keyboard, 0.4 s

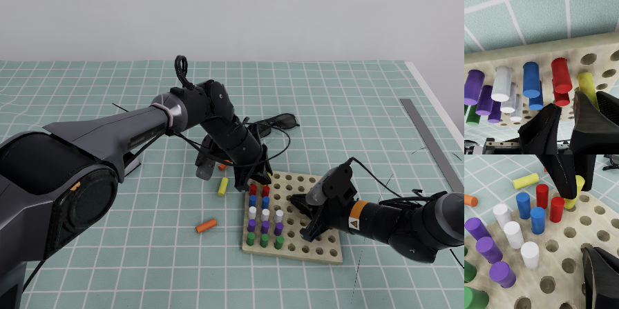R 141 529 309, -61 55 57, 69 1 73, 0. L 75 504 351, 52 85 -5, 20 -6 98, 12. Camera 554, 1 78 63, 100 -2 0

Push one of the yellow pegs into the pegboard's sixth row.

R> a1 L> d2 f5 s3 k1 x12
